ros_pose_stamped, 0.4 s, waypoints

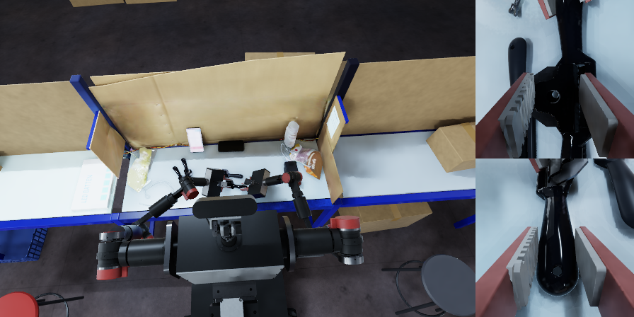R 400 -67 18, 21 67 -71, 96 -29 1, 24. L 423 11 29, 26 -65 -71, -82 25 -52, 30. Camera -181 -31 1321, 50 -1 -86, -6 -100 -2
right_pose: {position: {x: 0.3995, y: -0.0665, z: 0.0180}, orientation: {x: -0.742, y: -0.552, z: -0.308, w: 0.225}}
right_gripper: {position: 0.0242}
left_pose: {position: {x: 0.4230, y: 0.0112, z: 0.0295}, orientation: {x: 0.487, y: -0.787, z: 0.373, w: 0.069}}
left_gripper: {position: 0.0298}

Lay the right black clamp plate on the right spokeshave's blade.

right_pose: {position: {x: 0.3996, y: -0.0665, z: 0.0180}, orientation: {x: -0.742, y: -0.551, z: -0.308, w: 0.225}}
right_gripper: {position: 0.0000}
left_pose: {position: {x: 0.4215, y: 0.0108, z: 0.0346}, orientation: {x: 0.488, y: -0.788, z: 0.370, w: 0.065}}
left_gripper: {position: 0.0242}
